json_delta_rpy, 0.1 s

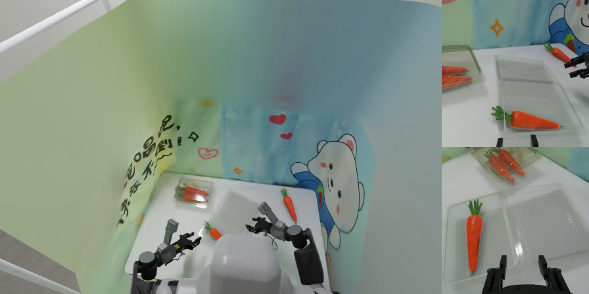R 364 -63 122, 42 64 -64, 75 -65 -15, 46. L 281 210 123, 62 -58 -53, -54 -81 25, 41. Camera -78 56 1208, 65 5 -76, 6 -100 -1

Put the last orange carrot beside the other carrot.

{"right": {"position": {"x": -12.8, "y": 21.8, "z": -4.6}, "rotation": {"roll": 0.7, "pitch": 0.6, "yaw": 4.0}, "grip": 0.66}, "left": {"position": {"x": 0.2, "y": 0.0, "z": 0.6}, "rotation": {"roll": -0.1, "pitch": 0.0, "yaw": 0.1}, "grip": 0.60}}
